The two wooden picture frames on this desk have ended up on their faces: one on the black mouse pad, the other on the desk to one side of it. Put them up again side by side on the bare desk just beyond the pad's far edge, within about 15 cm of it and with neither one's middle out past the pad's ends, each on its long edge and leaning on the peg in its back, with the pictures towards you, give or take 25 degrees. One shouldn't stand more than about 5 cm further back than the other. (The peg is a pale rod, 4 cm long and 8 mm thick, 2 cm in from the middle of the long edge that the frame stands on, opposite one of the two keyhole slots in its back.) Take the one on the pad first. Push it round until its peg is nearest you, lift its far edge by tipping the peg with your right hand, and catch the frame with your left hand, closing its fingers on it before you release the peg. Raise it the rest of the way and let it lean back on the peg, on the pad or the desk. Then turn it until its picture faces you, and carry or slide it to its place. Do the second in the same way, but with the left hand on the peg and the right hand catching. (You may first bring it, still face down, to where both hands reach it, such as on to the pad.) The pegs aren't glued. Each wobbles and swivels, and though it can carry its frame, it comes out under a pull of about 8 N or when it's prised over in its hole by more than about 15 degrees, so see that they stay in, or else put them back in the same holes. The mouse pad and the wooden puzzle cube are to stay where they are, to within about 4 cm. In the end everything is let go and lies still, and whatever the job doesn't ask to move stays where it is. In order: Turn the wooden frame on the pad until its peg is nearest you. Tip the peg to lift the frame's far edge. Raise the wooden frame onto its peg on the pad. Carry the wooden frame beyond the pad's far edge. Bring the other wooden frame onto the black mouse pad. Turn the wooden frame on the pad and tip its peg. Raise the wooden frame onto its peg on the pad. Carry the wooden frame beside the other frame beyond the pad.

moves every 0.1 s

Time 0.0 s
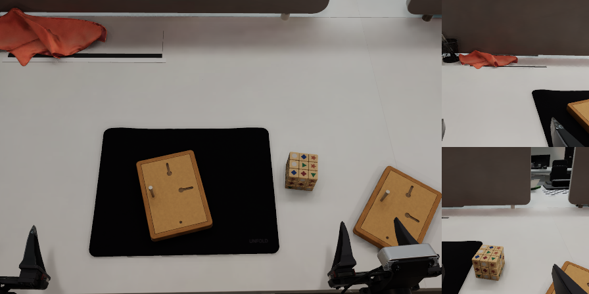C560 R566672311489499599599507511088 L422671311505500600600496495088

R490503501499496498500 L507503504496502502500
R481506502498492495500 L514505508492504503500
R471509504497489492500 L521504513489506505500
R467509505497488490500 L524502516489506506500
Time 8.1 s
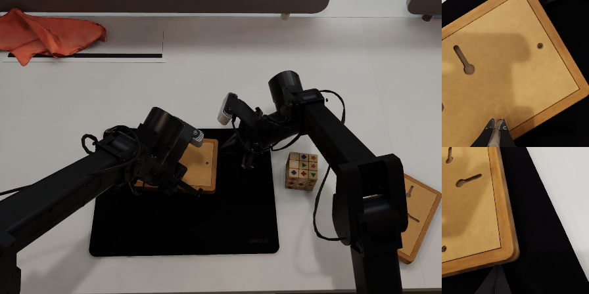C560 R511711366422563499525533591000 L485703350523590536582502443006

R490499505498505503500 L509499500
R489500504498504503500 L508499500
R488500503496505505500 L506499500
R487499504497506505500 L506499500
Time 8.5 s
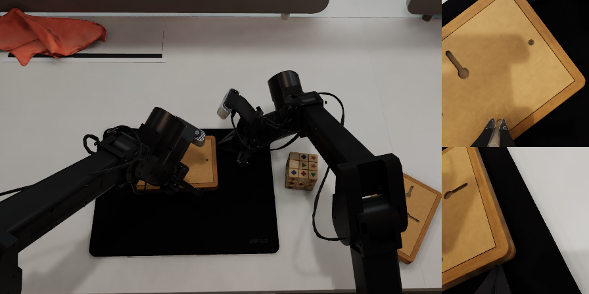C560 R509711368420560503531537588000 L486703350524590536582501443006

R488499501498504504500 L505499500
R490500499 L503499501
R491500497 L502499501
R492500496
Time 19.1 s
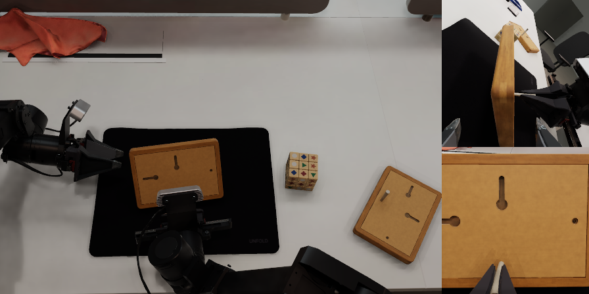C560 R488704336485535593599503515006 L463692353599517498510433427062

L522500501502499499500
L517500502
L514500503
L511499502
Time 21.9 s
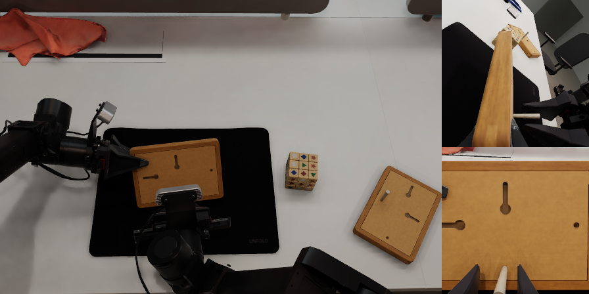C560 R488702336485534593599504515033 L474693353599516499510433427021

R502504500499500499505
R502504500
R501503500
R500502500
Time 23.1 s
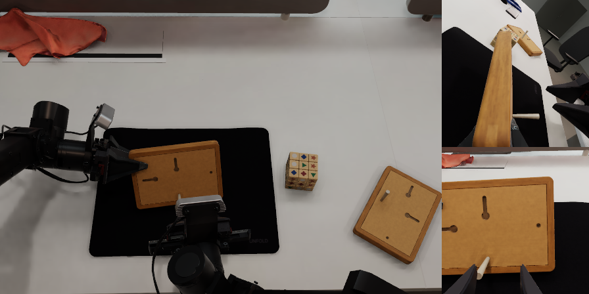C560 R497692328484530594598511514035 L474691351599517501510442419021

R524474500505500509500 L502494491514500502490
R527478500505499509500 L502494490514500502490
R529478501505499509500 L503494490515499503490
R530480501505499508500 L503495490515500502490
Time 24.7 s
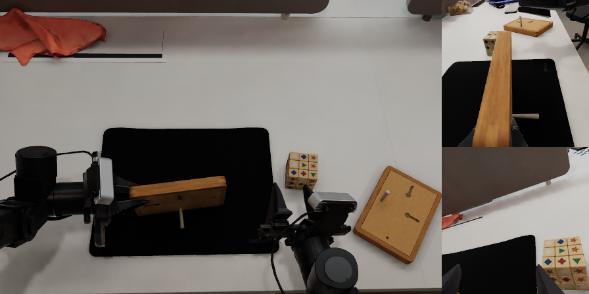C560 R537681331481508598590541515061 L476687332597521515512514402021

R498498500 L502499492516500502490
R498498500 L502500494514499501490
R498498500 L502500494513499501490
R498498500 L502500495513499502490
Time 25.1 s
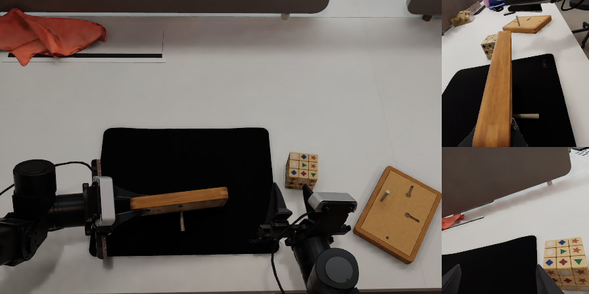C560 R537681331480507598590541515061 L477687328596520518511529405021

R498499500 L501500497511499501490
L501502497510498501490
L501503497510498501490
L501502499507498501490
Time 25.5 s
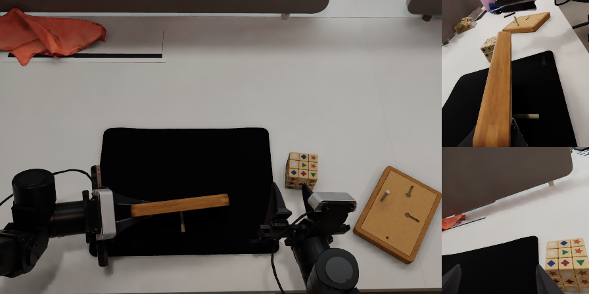C560 R537680331479507598590541516061 L477688326596518519511539408021

L501502502504498501490
L501503503502498502490
L501503503502498502490
L500503503502498501490
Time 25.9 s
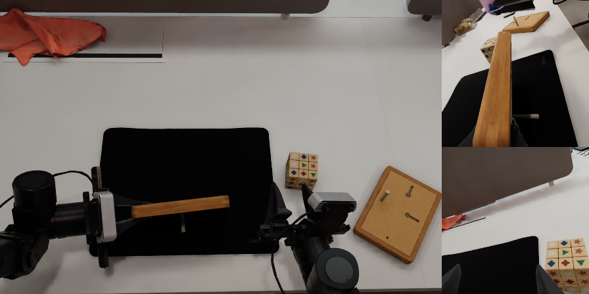C560 R537680331479507598590541516061 L477688326596518519510540409021

L500503503
L500502503
L500502503501497501490
L500503503501497501490
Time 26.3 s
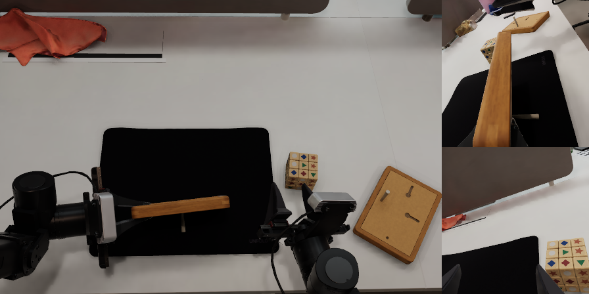C560 R537680331479507598590541516061 L477688326596518519511541410021

L500502504
L499502504
L499502503
L499502503
L499502503
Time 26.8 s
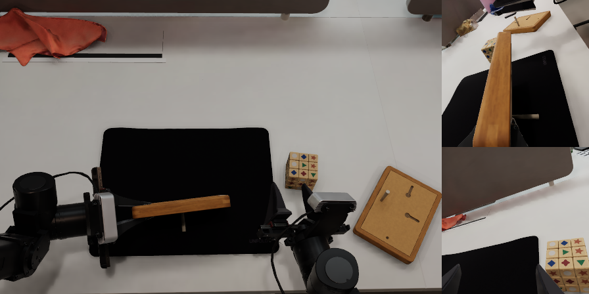C560 R537680331479507598590541516061 L478688326596518520511541410021

L499502503
L499502502
L499498503499498501490
L500494503499497501490
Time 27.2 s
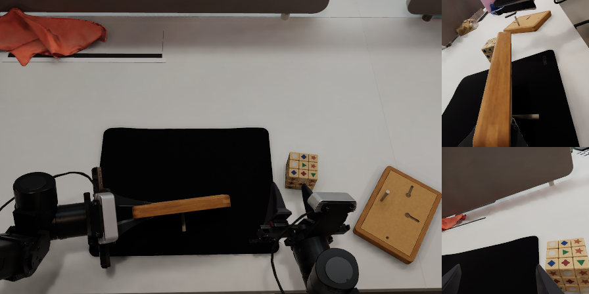C560 R537680331479507598590541516061 L478688326596518521512541410021

L502491504499492501490
L503488505499487500490
L506489506499482498490
L508490506500480497490
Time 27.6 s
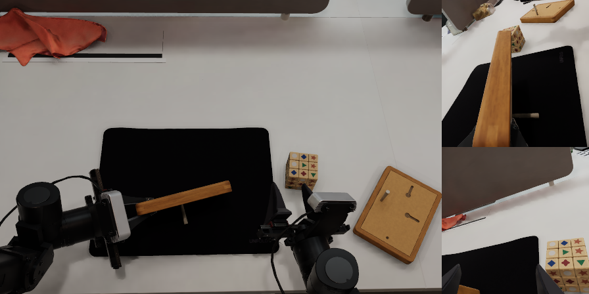C560 R537680331479507598590541516061 L479687328590522538527540413021

L510490506501479497490
L510490508501479497490
L511490509501479496490
L511490509501479496490
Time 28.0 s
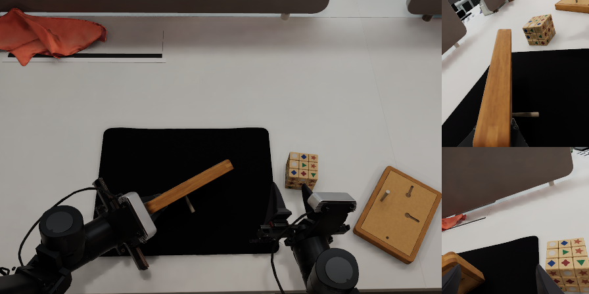C560 R537680331479507598590541516061 L483687330576523561550541424021

L512489510502478496490
L513490510502479496490
L513490512502478496490
L512489514502478496490
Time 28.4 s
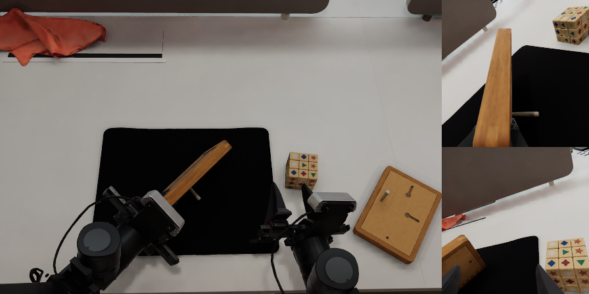C560 R537680331479507598590541516061 L487687333555523580568543441021

L512489515502478495490
L513490515501478495490
L515490514501479495490
L516490514501479495490
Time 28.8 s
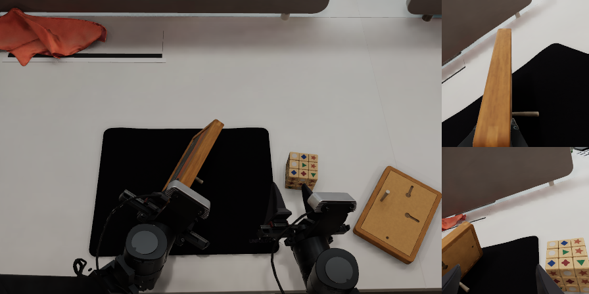C560 R537680331479507598590541516061 L491686338530521593582544464021

L513492513501482496490
L510494511501485496490
L506497507501492496490
L505498504501497496490
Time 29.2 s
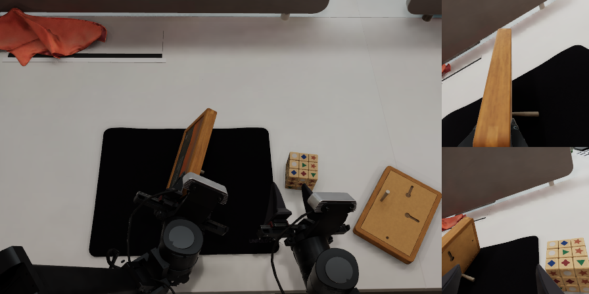C560 R537680331479507598590541516061 L494687342513520597587544479021

L504498502501500496490
L505499502501501496490
L505500501501501497490
L505500500500502497490
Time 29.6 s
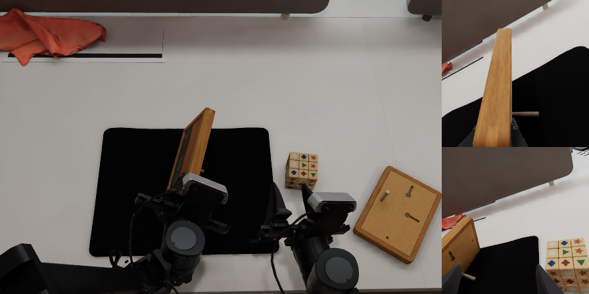C560 R537680331479507598590541516061 L494688342511519598588543481021

L504500501500502498490
L505500501500503498490
L505499500500503498540
L505500500499503498540
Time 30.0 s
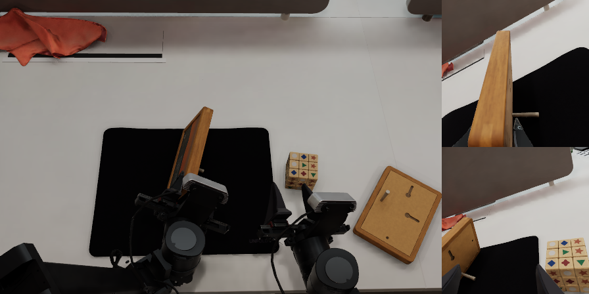C560 R537680331479507598590541516061 L494687342511518598589543482037

L505500500499503498533
L504500500499503499513
L502500500
hold
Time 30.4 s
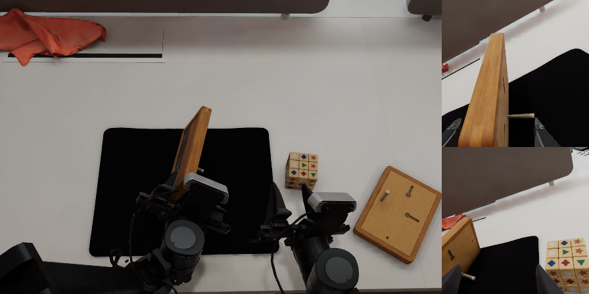C560 R537680331479507598590541516061 L495688342514519597589541480059

hold
hold
L499498491
L498497483
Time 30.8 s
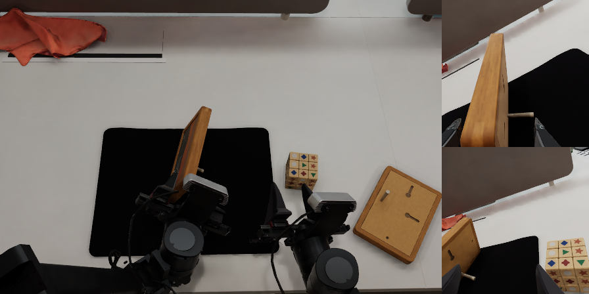C560 R537680331479507598590541516061 L495687340515519597589541479059

R494501499500501500500 L493495472498500498500
R488502498500503500500 L488494466497499497500
R489501499500504500500 L488494470497499497500
R482502499500507501500 L479497479495500497500
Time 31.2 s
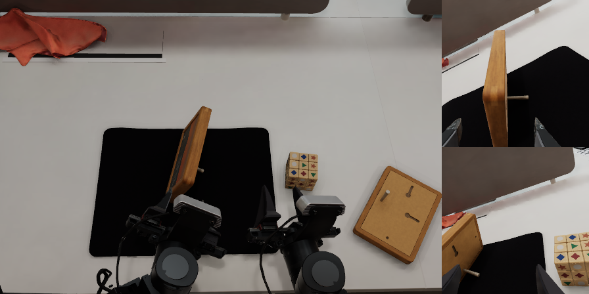C560 R532682330481508598590541514061 L491684329516521596590537477060

R473505497500508501500 L468499486493500495500
R471505496500509501500 L468499490492500495500
R474504497501510501500 L468500494492501495500
R473504497501510501500 L465502496492502495500
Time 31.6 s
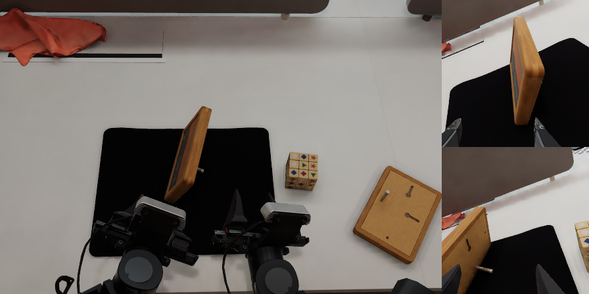C560 R519684329490507599591540507061 L479682326518528594593527474060

R471506496500510501500 L462502497492502495500
R482503497500507501500 L477502498495502497500
R483505497500507500500 L477502498495502497500
R477507497500509499500 L470502497493502496500
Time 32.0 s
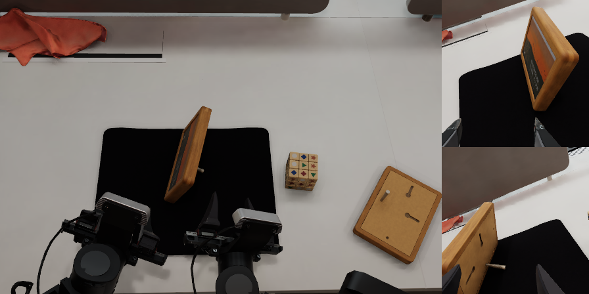C560 R509685327498506600591542499061 L467681325522533592594519471060

R468508495499509499500 L463500497492502495500
R481506497499507499500 L477503497494502498500
R484506498499507499500 L478505497494503498491
R482506498499508499500 L473504497493503497491
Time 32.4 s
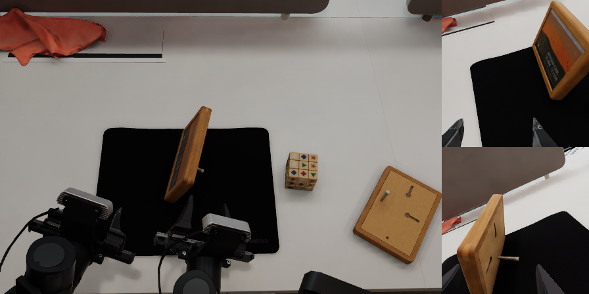C560 R499687326506506600590542492061 L455680325525537589595510470054

R478507497499507499500 L471501497494502497494
R483507498499506499500 L479503496494503498500
R491505499499505499500 L488505497495503499500
R495503501500504498500 L490504498496503500500
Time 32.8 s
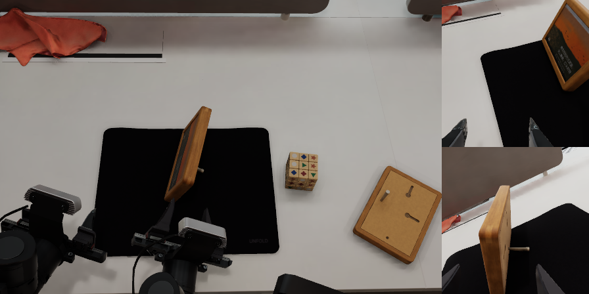C560 R493689326511507599590542487061 L447680324527542587595504468051

R497502502500504498500 L490502499497502500500
R497502502500504499500 L490500499498502499500
R498501502499503499500 L493500499
R499502502499503498500 L494500500498502499500
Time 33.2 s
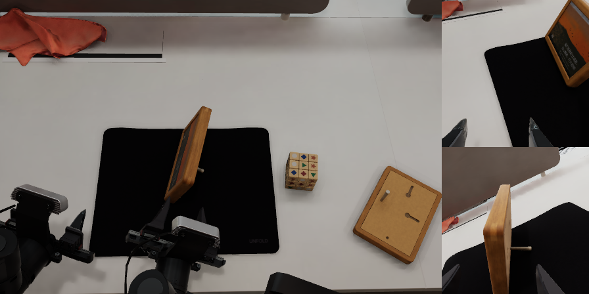C560 R491689327514507599589542485061 L443680324529543586595502467051

R499502502500503498500 L494500500
R499502502500503499500 L494500500
R499501502500503499500 L494499500499502500500
L497499500
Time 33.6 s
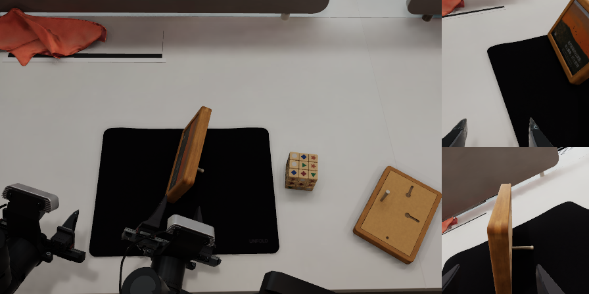C560 R489690327516506599589542483061 L440680323530544585594500467051

hold
R502501500
R502501500
hold
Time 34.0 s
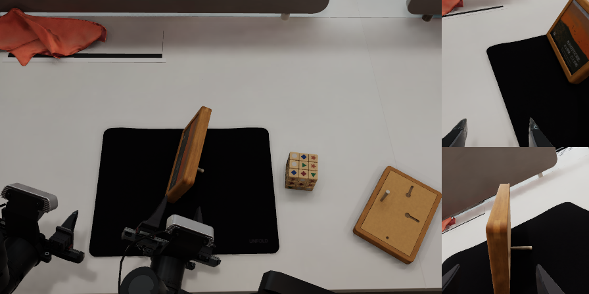C560 R490690328517506598589541482061 L440680323530545584594500466051

hold
hold
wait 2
R501500508
R501501516
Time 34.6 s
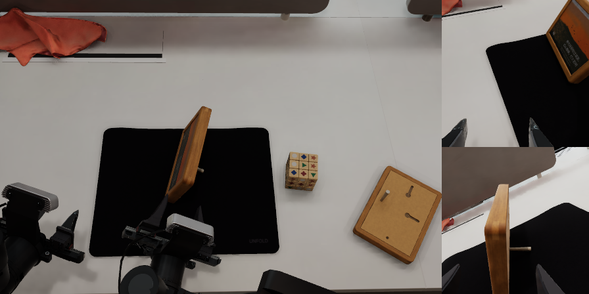C560 R490690329518506598589541481061 L440680323531545584594500466051

R501501524500498500500
R500501528500497500500
R498500519500497500500
R498500515500497500500
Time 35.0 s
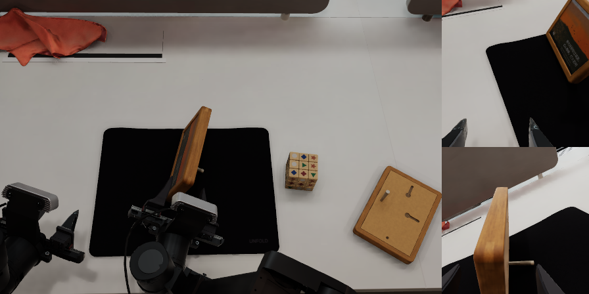C560 R491691338518507598589541481061 L440680323531545584594500466051

R498500515
R499500513
R499500509
R497499507
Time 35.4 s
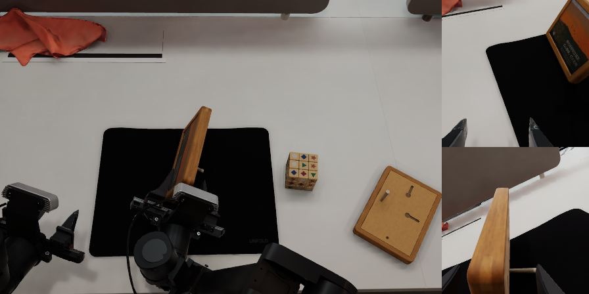C560 R492691342517507598589541481061 L440680323531545584594500466051

R497499505500498500460
R498499503500498500460
R498499501500498500460
R498499501500498500471
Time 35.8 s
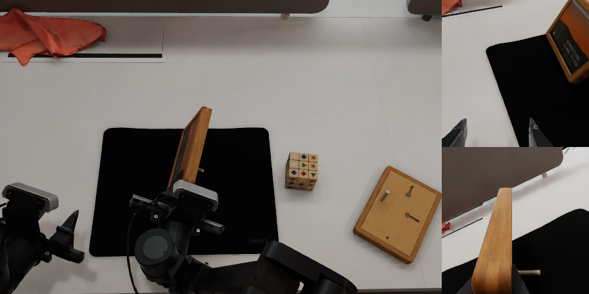C560 R491691343516507598589541482021 L440680323531545584594500466051

R499500500500499500480
R499500500500499500480
R499495500500499500480
R499490500
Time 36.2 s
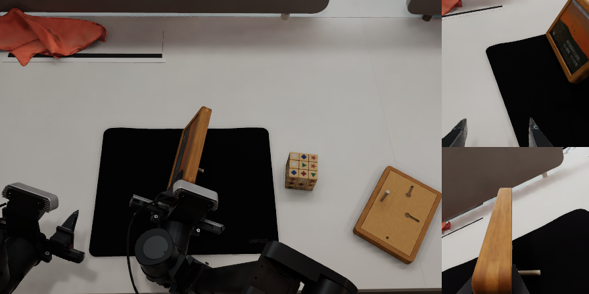C560 R491691343516507599590541483021 L440680323531545584594500466051

R500486500
R500482500
R500484500
R499488500502501502490
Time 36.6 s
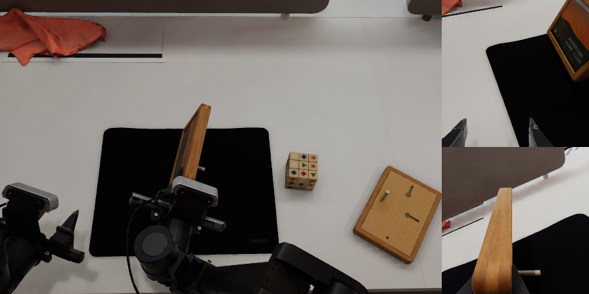C560 R491689343515508599591538483021 L440680323531545584594500466051

R499492500502501502490
R499492500502501503490
R499492500502501503490
R499492500502501503490
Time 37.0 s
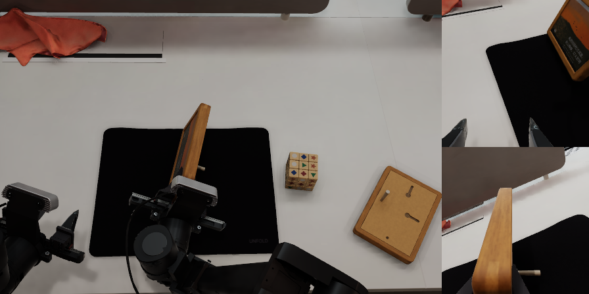C560 R491688343515508599591538483021 L440680323531545584594500466051

R500493500502501503490
R500494500502501503490
R500495500
R500497500
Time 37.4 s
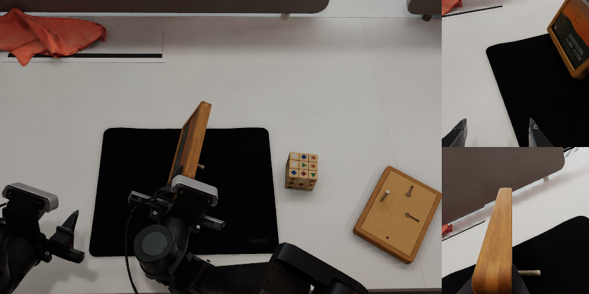C560 R491687343516507599590540483021 L440680323531545584594500466051

hold
hold
hold
R506498505500495500490
R511497509500490500490
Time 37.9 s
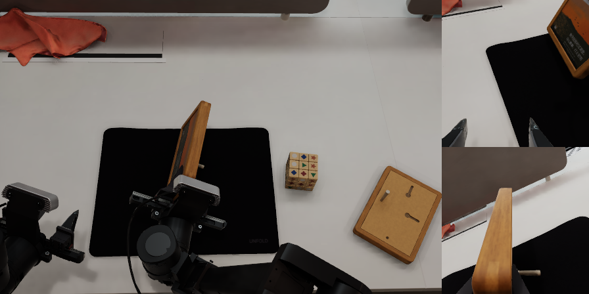C560 R492686343512507599590541486021 L440680323531545584594500466051

R517494517501483500490
R520493522501479499490
R519491524501476499490
R517489524501475500490
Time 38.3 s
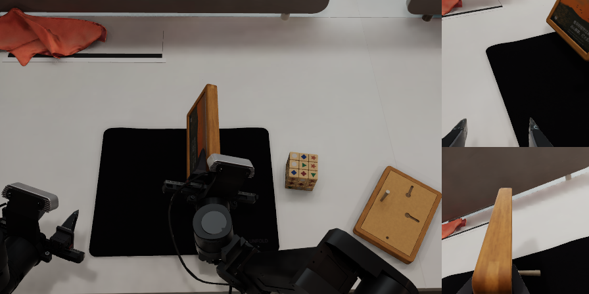C560 R502684352490508599591541506021 L440680323531545584594500466051

R515490524501474500490
R515491524502474500490
R515494524502474499490
R514496524502474499490
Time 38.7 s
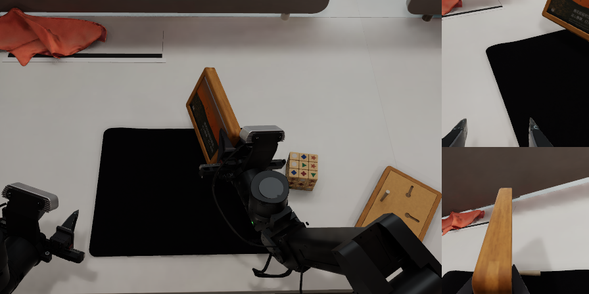C560 R511682362463508592586541531021 L440680323531545584594500466051

R513496524502473499490
R512497524502473499490
R511502524501473499490
R511503524500473499490
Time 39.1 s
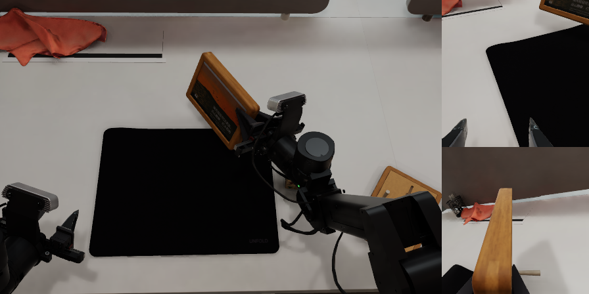C560 R519681373438507578573542554021 L440680323531545584594500466051

R510502523500473499490
R511502523500474499490
R510506523500474498490
R510510522499474498490
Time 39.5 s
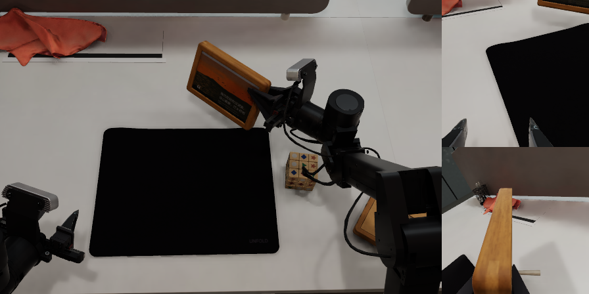C560 R525680385419506558555541573021 L440680323531545584594500466051

R510515522499474499490
R510517521498474499490
R505515510498482499490
R504514506497484499490
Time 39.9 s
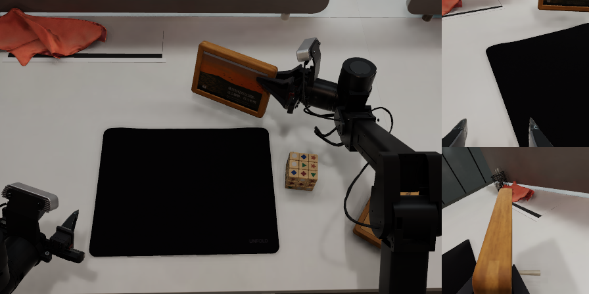C560 R529684394408507538537540584021 L440680323531545584594500466051

R502511507499483500490
R504512508498484500490
R505512502497488500490
R503513499497490501490
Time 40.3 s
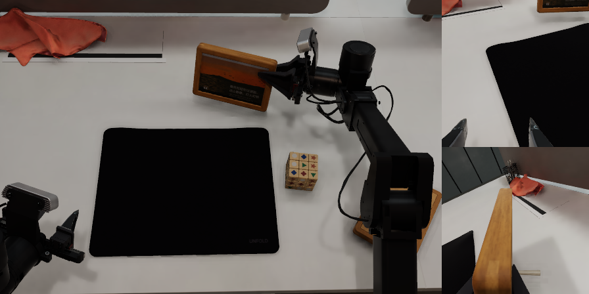C560 R531687399404508526527539588021 L440680323531545584594500466051

R501511497498491501490
R500512496498491501490
R500511495497492502490
R500508493497493502490
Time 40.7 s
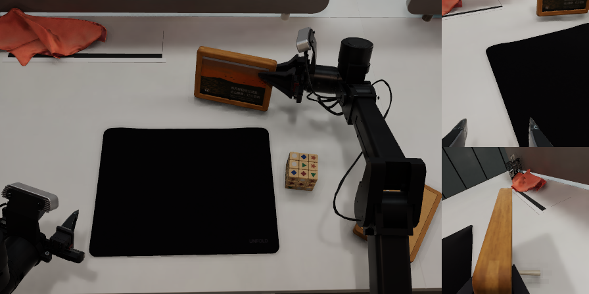C560 R531690401403509521523539589021 L440680323531545584594500466051

R500507492497494502490
R500507491498494502490
R499508491498494503490
R499507491498495503490
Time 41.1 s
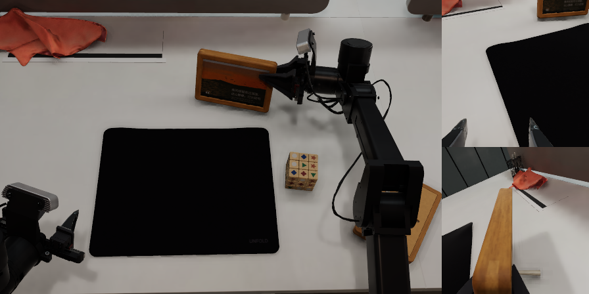C560 R532692401402508520522538590021 L440680323531545584594500466051

R499505492497496503490
R499505493496496502490
R499504493495497502490
R499504493496497502490
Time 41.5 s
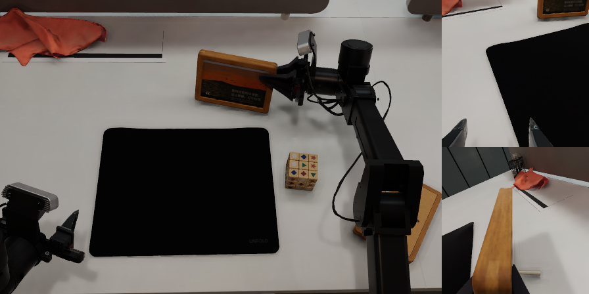C560 R532692401402508519521538590021 L440680323531545584594500466051

R499504493497497502490
R499503494497497501490
R499503495497497501490
R499502497
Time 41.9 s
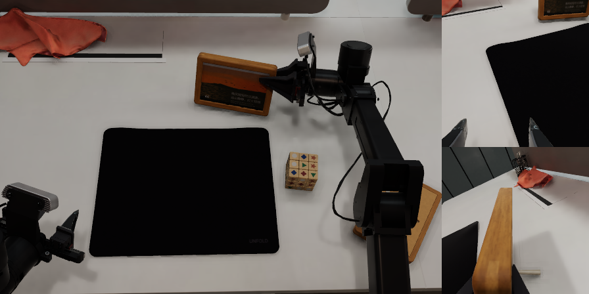C560 R532692400402507517518541589021 L440680323531545584594500466051

R499502498
hold
hold
hold
